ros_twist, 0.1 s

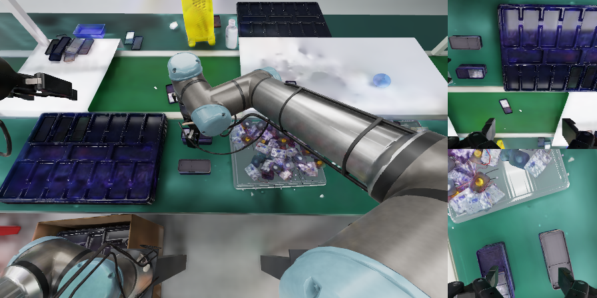R 442 89 150, 0 0 -100, -97 26 0, 80. L 374 370 436, 49 1 -87, -1 100 0, 88. Camera 77 2 762, 46 0 -89, 0 -100 0

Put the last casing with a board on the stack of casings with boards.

right_twist: {linear: {x: 0.186, y: -0.224, z: 0.001}, angular: {x: 0.00, y: 0.00, z: -0.73}}
right_gripper: {position: 0.080}
left_twist: {linear: {x: 0.000, y: 0.000, z: 0.000}, angular: {x: 0.00, y: 0.00, z: 0.00}}
left_gripper: {position: 0.088}
